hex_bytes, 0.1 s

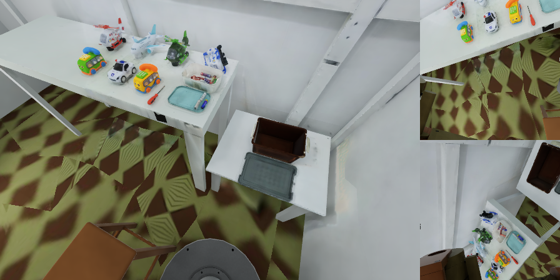R 458 -49 195, 1 69 72, -4 72 -69, 84. L -449 -49 209, 1 72 70, 75 46 -48, 84. Base. Head 0 57. Camera 552, 0 84 54, 100 0 0

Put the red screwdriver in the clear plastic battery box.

80080080080080080000F8008008008008008000108397E9802800800
